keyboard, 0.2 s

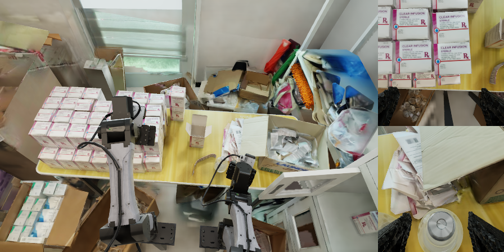R 257 883 374, 32 55 77, 92 -1 -38, 64. L -166 669 396, 1 88 47, 100 2 -6, 92. Camera 970, 2 84 55, 100 -2 0

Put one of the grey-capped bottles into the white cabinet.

R> a1 f1 k1 x1 L> x1
